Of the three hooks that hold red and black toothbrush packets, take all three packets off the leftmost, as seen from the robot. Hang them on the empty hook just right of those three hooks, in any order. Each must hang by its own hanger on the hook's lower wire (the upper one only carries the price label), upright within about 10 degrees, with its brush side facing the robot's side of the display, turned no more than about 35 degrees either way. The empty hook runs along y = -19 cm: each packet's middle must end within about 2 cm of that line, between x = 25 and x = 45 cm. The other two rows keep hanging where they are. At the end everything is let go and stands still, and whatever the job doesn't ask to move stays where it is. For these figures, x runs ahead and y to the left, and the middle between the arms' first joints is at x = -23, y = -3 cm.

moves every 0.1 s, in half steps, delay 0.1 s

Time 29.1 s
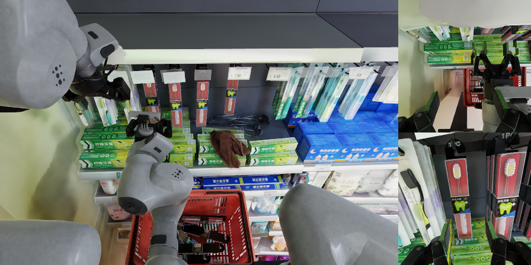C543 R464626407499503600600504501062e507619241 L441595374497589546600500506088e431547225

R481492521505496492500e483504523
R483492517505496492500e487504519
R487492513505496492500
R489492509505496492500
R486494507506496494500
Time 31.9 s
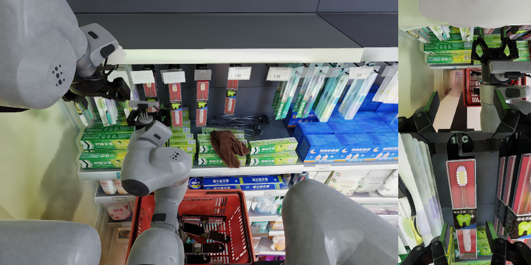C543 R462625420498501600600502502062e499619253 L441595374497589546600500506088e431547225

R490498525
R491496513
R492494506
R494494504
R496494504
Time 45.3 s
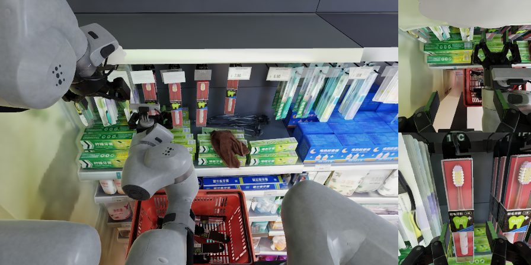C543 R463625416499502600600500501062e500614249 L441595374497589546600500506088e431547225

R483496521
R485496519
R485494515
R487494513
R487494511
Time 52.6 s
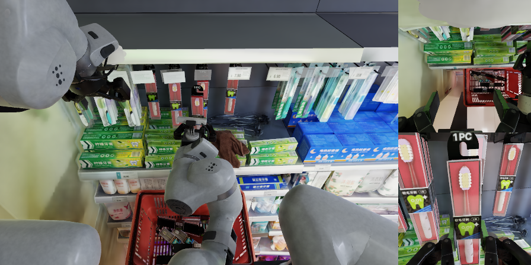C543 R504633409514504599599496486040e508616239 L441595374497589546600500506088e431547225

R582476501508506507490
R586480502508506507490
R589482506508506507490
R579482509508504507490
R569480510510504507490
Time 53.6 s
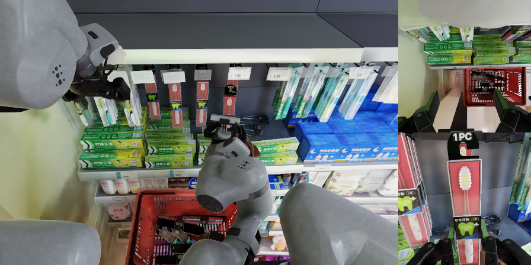C543 R529633409523505597597497477040e506617242 L441595374497589546600500506088e431547225

R525442508512498505490e487510521
R513436509512498503490e487500517
R505434510510498501490
R505450510508498501490
R505460512506498504490
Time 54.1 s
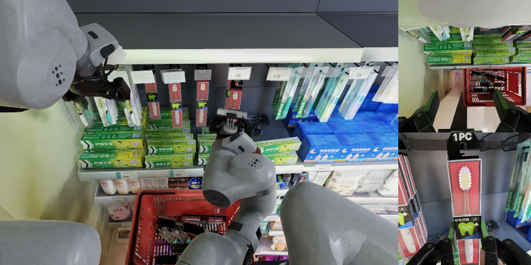C543 R533627411523502597597498477040e503617245 L441595374497589546600500506088e431547225

R505470508
R504474506
R502478504
R500478502
R500480502
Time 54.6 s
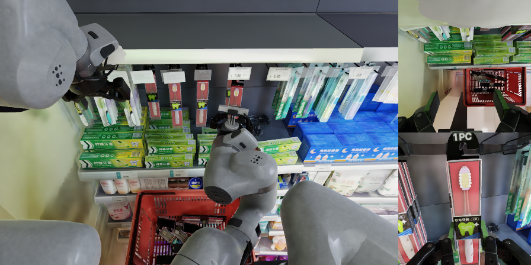C543 R533625412523502597597499477040e502616247 L441595374497589546600500506088e431547225

R500480502
R502482500
R502488500
R502494500
hold
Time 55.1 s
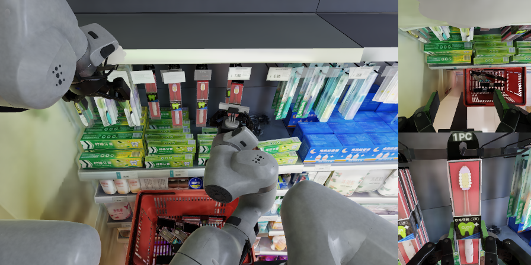C543 R533622412522500597597500478040e502616248 L441595374497589546600500506088e431547225

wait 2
R504498500
R506496504
R506494508
R505496514
R503498516
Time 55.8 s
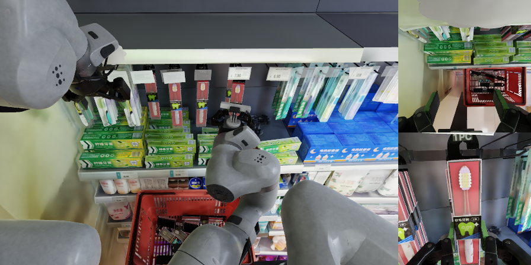C543 R534622412522500598598500478040e501616249 L441595374497589546600500506088e431547225

R501502518e482488527
R495506520e482488527
R493514520
R491524523
R491524523
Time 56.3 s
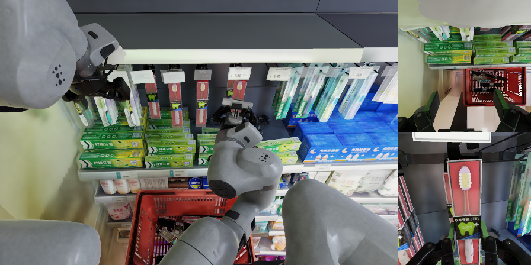C543 R535620414522499597597500478040e498614253 L441595374497589546600500506088e431547225

R491520519
R491520515e491502517
R491518513
R491518511
R491518509
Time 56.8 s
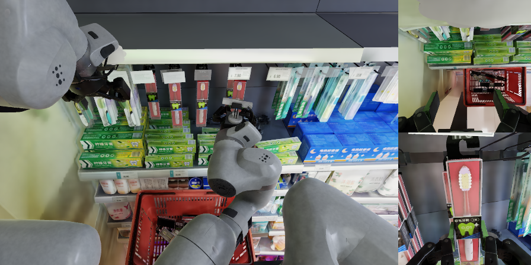C543 R535621416522499597597500478040e497614255 L441595374497589546600500506088e431547225

R491516509
R493514508
R494510506
R498504504
hold
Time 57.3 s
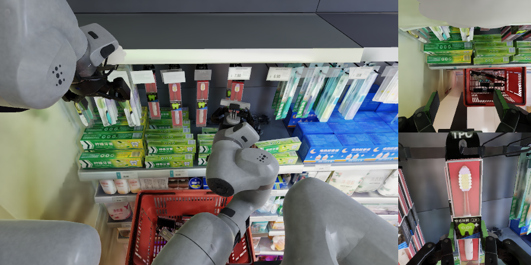C543 R534623417522501598598500478040e496614256 L441595374497589546600500506088e431547225

R502496498
R502496496
R502496496
R502496496
R502496496
R502496496
R502496496
R502496496
R502494498
R502490500
R502492504
R501494508
R501498512
R501500516e486486527
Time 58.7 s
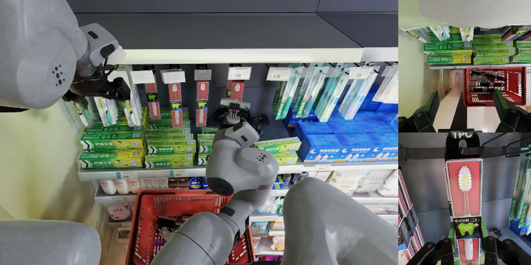C543 R534623417522500597597500478040e496614257 L441595374497589546600500506088e431547225

R501500516e486486527
R499506516
R497514514
R497514512
R497512510
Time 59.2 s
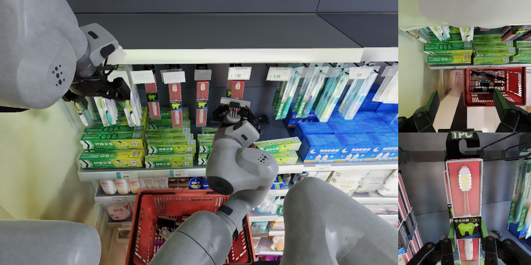C543 R535621418523499597597499477040e496613258 L441595374497589546600500506088e431547225

R497512510
R497512510
R497508508
R498504506
hold
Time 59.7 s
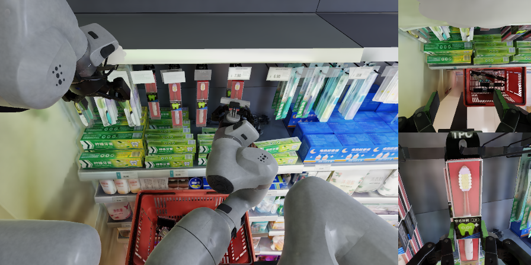C543 R535623419522500597597500478040e494612260 L441595374497589546600500506088e431547225

hold
R500498498
R500496496
R500496496
R500496496
R500496496
R500496496
R500496496
R500496496
R500500502
R500504506
R501506516
R502506524
R500506538
R501506548e476496564
R500506558e473494576
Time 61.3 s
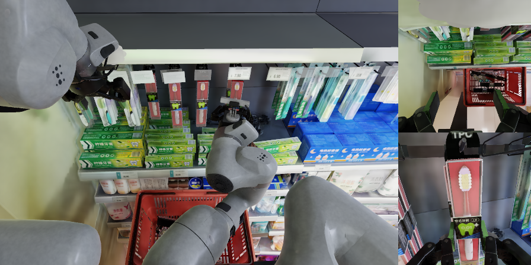C543 R534624420522501597597500478040e493612262 L441595374497589546600500506088e431547225

R500506562
R500512560
R497512554
R497510544
R498510534
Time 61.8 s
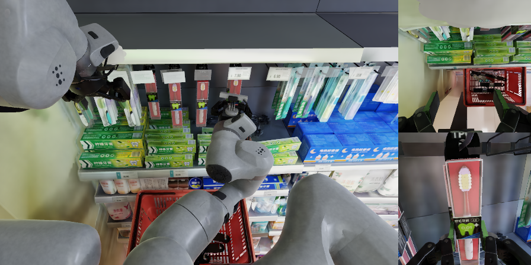C543 R535624428523500597597500477040e490611272 L441595374497589546600500506088e431547225

R498508524e492492531
R499506516e493492522
R499506514
R499512512
R497514512498500500522
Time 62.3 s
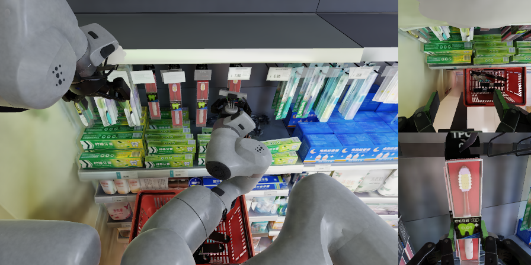C543 R535624431523499597597500477040e489611275 L441595374497589546600500506088e431547225

R499512510498500500522
R499508508498500500522
R498504504498500500515
hold
hold
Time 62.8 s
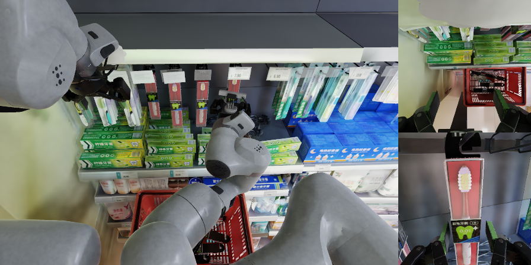C543 R534625432523500597597500477062e489611277 L441595374497589546600500506088e431547225

hold
hold
hold
hold
hold
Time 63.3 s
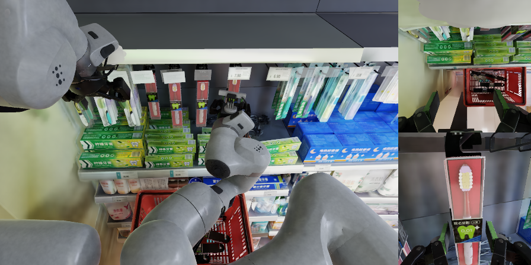C543 R534625432523501597597500477062e489610276 L441595374497589546600500506088e431547225

hold
R499498484
R496498468
R496498438
R500498412
R507500417
R512500407
R516498405
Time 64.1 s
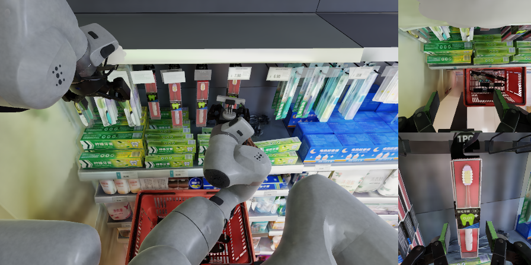C543 R532625423521501598598499479062e492610266 L441595374497589546600500506088e431547225

R518500413e549492395
R497498414e565498386
R475500417500500500500
R465502430
R447500449500494500500
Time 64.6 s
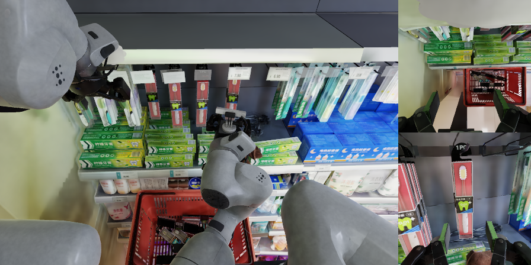C543 R529625409521501598598500479062e502610247 L441595374497589546600500506088e431547225

R436494468502494500500
R427488487504492500500
R448484499506496500500
R438480508508496499500
R429480511508496497500
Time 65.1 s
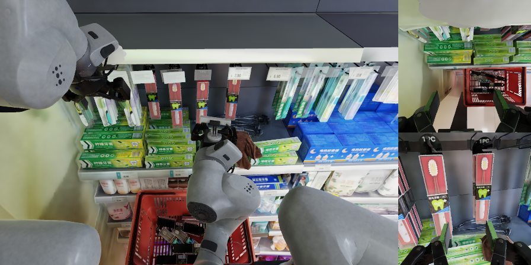C543 R517627402516504599599500484062e512611234 L441595374497589546600500506088e431547225

R412478510510494497500
R428478507510496497500
R426478505510496497500
R422478503510494495500
R410478504510494495500
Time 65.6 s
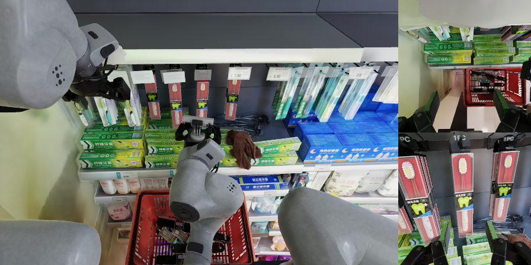C543 R503627402511505599599501489062e513614234 L441595374497589546600500506088e431547225

R430480504510496495500
R426482505510496495500
R422482503510494495500
R410482504510494495500
R432482504510496495500
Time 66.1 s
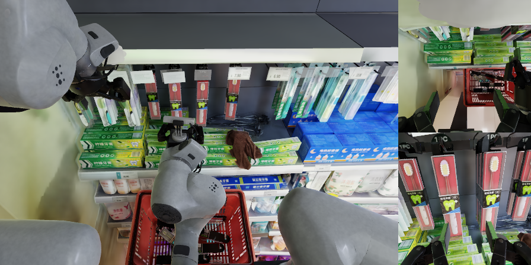C543 R489627402506505600600502494062e514617234 L441595374497589546600500506088e431547225

R428482505510496495500
R424482505510496493500e495532514
R412482506510494497500
R434484508508496501500
R440488526508498501500
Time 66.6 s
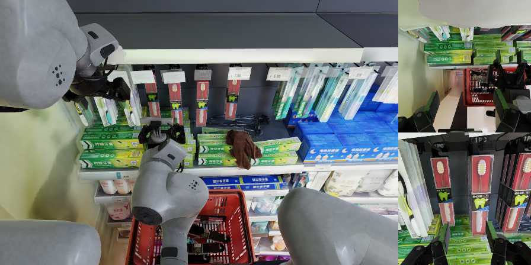C543 R473626400500504600600499500062e513619235 L441595374497589546600500506088e431547225

R446490540508500501500
R447492547508500501500
R453492545510500501500
R467492544510500501500
R479492541510500501500
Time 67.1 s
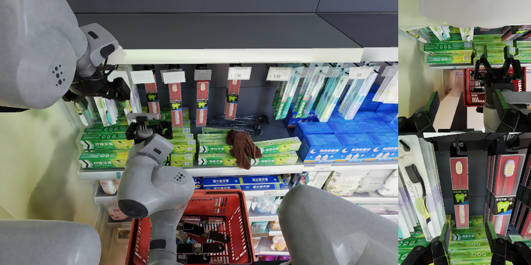C543 R464626405498505600600499502062e508618239 L441595374497589546600500506088e431547225

R488492539510500501500
R490492535510500501500
R490492531510498501500
R490490529510498501500e486520527
R490490529510498501500e486518525
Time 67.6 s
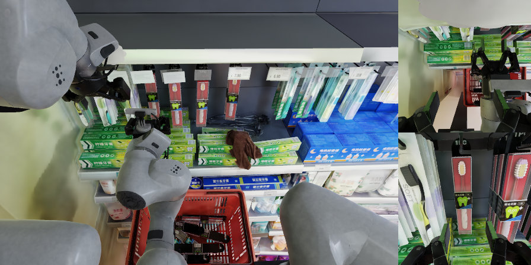C543 R462626410499504600600499501062e504617244 L441595374497589546600500506088e431547225

R492490529508500503500
R493492522508500501500
R493496516506500502500
R493496510506498502500
R495496508506498502500
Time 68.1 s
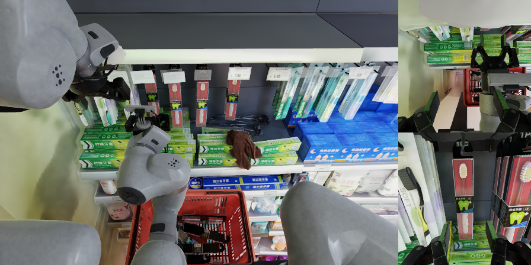C543 R462625413499503600600499501062e502617247 L441595374497589546600500506088e431547225

R497496508506498502500
R497496508506500502500
R499496508506500504500
R498494506506500504500
R496494504
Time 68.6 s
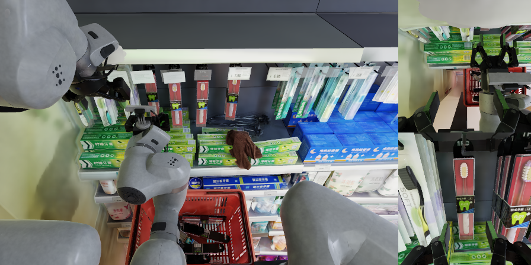C543 R461626413498503600600499502062e502617247 L441595374497589546600500506088e431547225

R498496502
R498496502
hold
R504496502
R504498502
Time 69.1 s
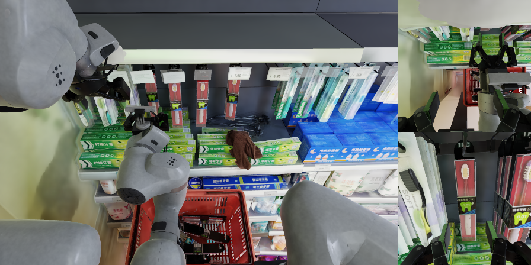C543 R460625414498501600600501502062e502618248 L441595374497589546600500506088e431547225

R504498502
R504498502
R504498502
R504498502
R505498510
R503498516
R502498530
R499498542
R494498557
R490498567
R488498569
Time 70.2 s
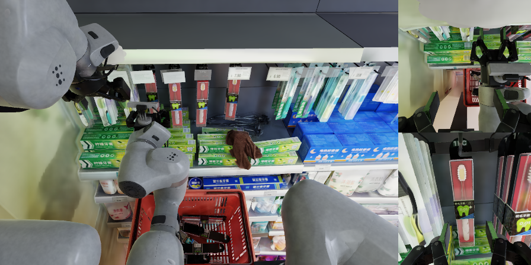C543 R462625419500502600600502500062e499618252 L441595374497589546600500506088e431547225

R488498567
R487498555
R489498543
R490496527504496496500
R489496515504496496500
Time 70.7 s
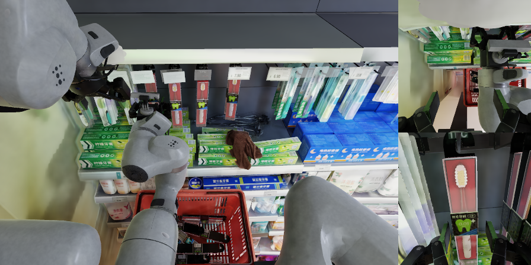C543 R461626430500502600600502500062e494618262 L441595374497589546600500506088e431547225

R490496505504496496500
R492494501504496496500
R494494500504496496500
R496494500504496496500
R496494500504496496500
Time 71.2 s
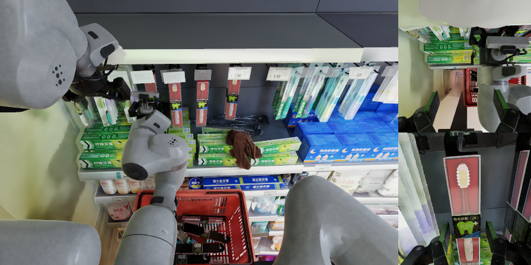C543 R460626431499502600600503501062e494618264 L441595374497589546600500506088e431547225

R498494500
R502496502504498496460
R504498502504500496460
R504500502502500496460
R504500502502500496460
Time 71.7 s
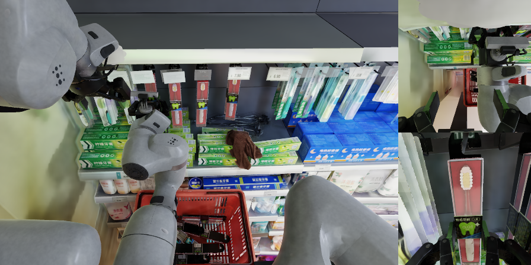C543 R459625431498502600600503502042e494618264 L441595374497589546600500506088e431547225

R504500502502500496461
R504500502502500496461
R504500502502500496461
hold
hold
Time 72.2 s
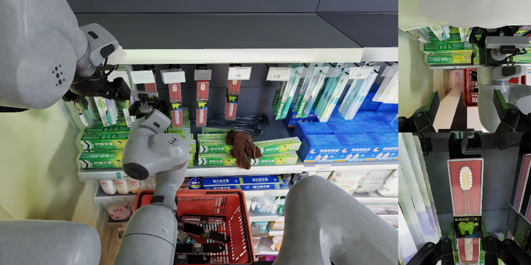C543 R460625432498501600600502502040e493618265 L441595374497589546600500506088e431547225

hold
hold
R504496496
R505492492
R507492480
R506494470
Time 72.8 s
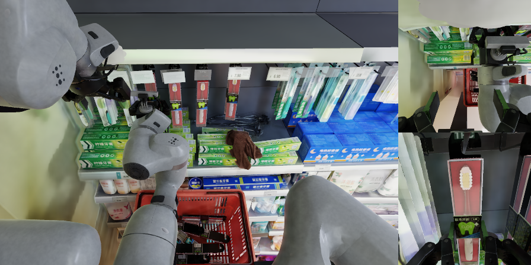C543 R460625432498501600600501502040e494618264 L441595374497589546600500506088e431547225

R507496459
R507496453
R509500451
R509504453
R510506463
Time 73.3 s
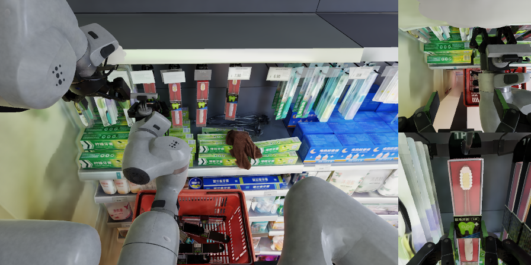C543 R460623427496500600600500504040e495618260 L441595374497589546600500506088e431547225

R510508467
R512510471
R512510471498506502490
R512510475498506502490
R512510473498506502490
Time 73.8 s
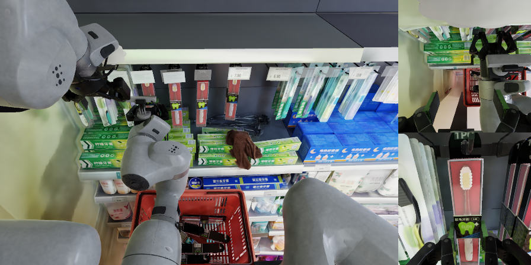C543 R459623422496500600600499504040e497618256 L441595374497589546600500506088e431547225

R514510473
R515510479e512492475
R515510483e509492479
R513510487498504504490
R511510489498504506490
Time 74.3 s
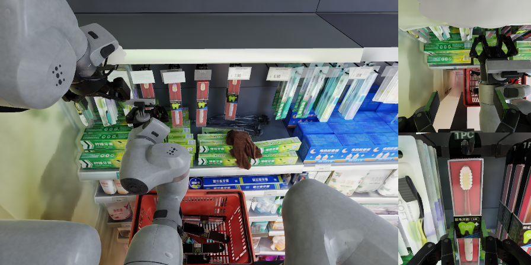C543 R460623420496500600600498504040e499618253 L441595374497589546600500506088e431547225

R509510489498504506490
R507510490498504506490
R507510490498504506490
R503508492
R504504496
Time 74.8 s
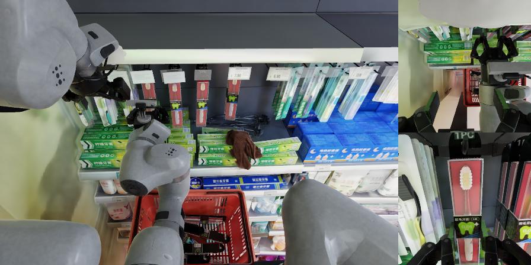C543 R461624419498500600600500502040e499618252 L441595374497589546600500506088e431547225

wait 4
R500500494
R499498488
R499494482
R498492476
R500490472
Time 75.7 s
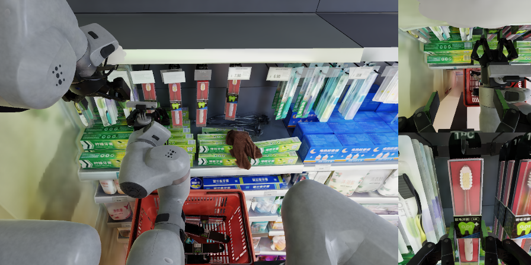C543 R461624418498500600600500502040e500618251 L441595374497589546600500506088e431547225

R500488472
R500488466
R500488462
R505494458
R511500455
